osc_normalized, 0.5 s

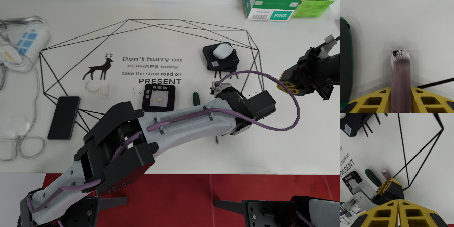R 318 -284 167, 26 38 -89, -52 -72 -46, 0. L 305 -141 13, 54 0 -84, 2 -100 1, 17. Camera 54 2 555, 41 1 -91, 2 -100 0

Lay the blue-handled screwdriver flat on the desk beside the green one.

[0.000, 0.000, 0.000, 0.000, 0.000, 0.000, 1.00, 0.014, -0.010, 0.272, -0.060, -0.028, 0.002, 0.37]
